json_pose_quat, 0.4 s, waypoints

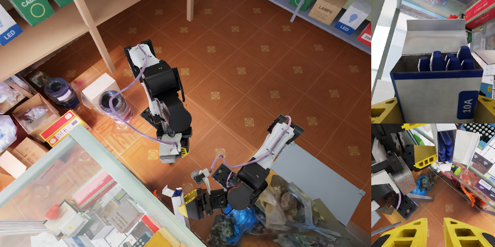R 126 22 330, 32 49 -81, 67 -72 -17, 15. L 224 127 251, 75 -63 -19, -38 -18 -91, 58. Camera 255 164 983, -30 -27 -91, -66 75 0
{"right": {"position": [0.126, 0.022, 0.330], "rotation": [0.186, -0.894, -0.324, -0.248], "gripper": 0.015}, "left": {"position": [0.224, 0.127, 0.251], "rotation": [0.151, -0.458, 0.621, -0.618], "gripper": 0.058}}

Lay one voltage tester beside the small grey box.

{"right": {"position": [0.143, 0.066, 0.324], "rotation": [0.201, -0.888, -0.323, -0.257], "gripper": 0.014}, "left": {"position": [0.209, 0.121, 0.265], "rotation": [0.132, -0.411, 0.653, -0.622], "gripper": 0.055}}
